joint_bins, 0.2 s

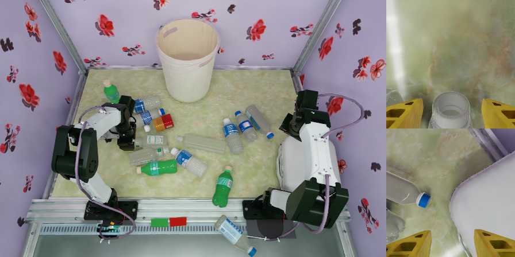R joints -13 70 63 -60 9 20, 260 -396 172, 34 -25 -91, -58 -81 1, 37. L joints -10 97 60 -53 -1 -103, 282 260 36, 0 2 -100, 100 5 0, 51. Camera -165 0 946, 49 -1 -87, -1 -100 1

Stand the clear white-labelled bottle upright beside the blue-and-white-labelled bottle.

128 128 128 128 128 128 99 128 128 128 128 128 128 135
